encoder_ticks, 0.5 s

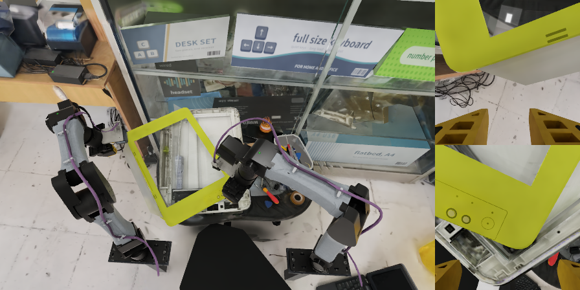R joints 57 98 96 -77 0 -1, 187 -17 206, 10 16 -98, 85 -52 0, 73. L joints 31 99 92 -76 23 106, 322 431 192, 29 -28 -91, -94 -27 -22, 28. Camera -154 29 995, 53 3 -85, 5 -100 0
2702,3163,3140,1171,2049,2036,73,2405,3176,3091,1182,2309,3255,28

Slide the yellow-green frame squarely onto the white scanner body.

2702,3166,3138,1171,2045,2031,72,2406,3176,3085,1175,2313,3254,26
